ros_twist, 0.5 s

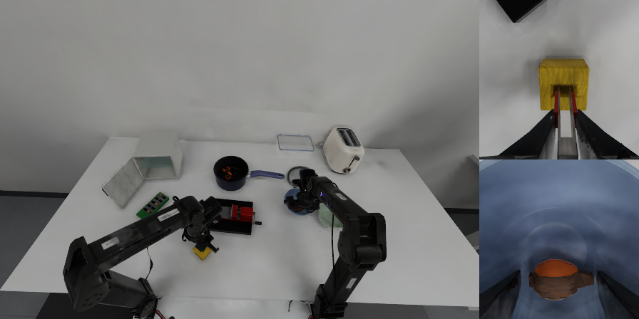R 374 -275 27, 18 1 -98, 6 -100 0, 60. L 177 134 90, 0 0 -100, -62 -78 0, 17. Camera -80 8 824, 68 -1 -73, 3 -100 3

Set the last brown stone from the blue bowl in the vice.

right_twist: {linear: {x: 0.000, y: 0.000, z: 0.002}, angular: {x: 0.00, y: 0.00, z: 0.00}}
right_gripper: {position: 0.043}
left_twist: {linear: {x: 0.000, y: 0.000, z: 0.000}, angular: {x: 0.00, y: 0.00, z: 0.00}}
left_gripper: {position: 0.013}
